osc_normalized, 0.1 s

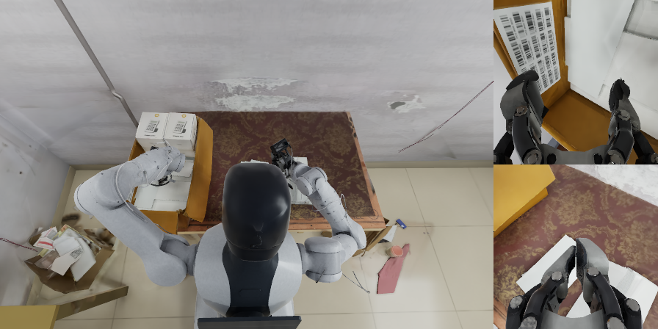R 458 -122 299, 75 52 -42, 57 -82 0, 0. L 373 433 211, 3 57 -82, -3 -82 -57, 78. Camera -110 22 1267, 47 -3 -88, -2 -100 2

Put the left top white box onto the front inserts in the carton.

[0.000, 0.000, 0.000, 0.000, 0.000, 0.000, 1.00, 0.010, 0.009, 0.073, -0.050, -0.109, 0.010, -0.18]
